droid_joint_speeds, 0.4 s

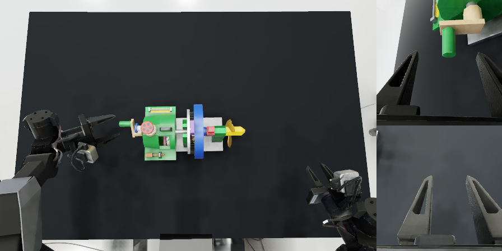R joints -16 50 -36 -1 22 -9, 301 -332 192, 78 12 -61, 15 -99 0, 34. L joints 7 96 -60 -16 -68 92, 423 227 129, 37 -86 -35, -71 -1 -71, 61. Camera 325 3 853, 14 0 -99, 0 -100 0

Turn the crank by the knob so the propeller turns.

[0.00, 0.00, 0.00, 0.00, 0.00, 0.00, 0.63, -0.06, 0.03, -0.02, -0.02, 0.07, -0.02, 0.63]
